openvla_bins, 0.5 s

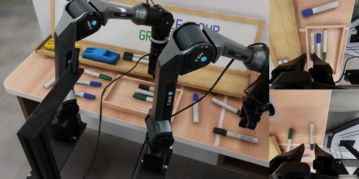R 332 93 901, -10 68 73, -33 67 -66, 33. L 82 -55 1050, 1 73 68, -36 64 -68, 22. Camera 765, 0 -73 -68

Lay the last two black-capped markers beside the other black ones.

125 143 141 126 122 135 97 125 145 138 126 127 130 55
